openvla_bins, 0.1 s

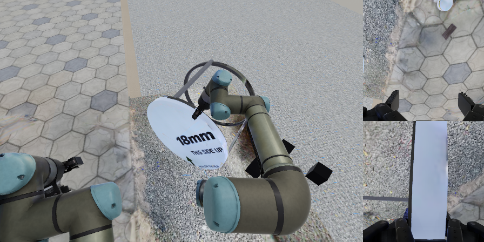R 82 -34 989, -27 45 85, -55 66 -52, 47. L -408 174 625, -27 25 93, -84 41 -36, 88. Camera 1321, 0 -63 -77

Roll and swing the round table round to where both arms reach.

126 127 128 127 128 127 18 128 128 128 128 128 128 255
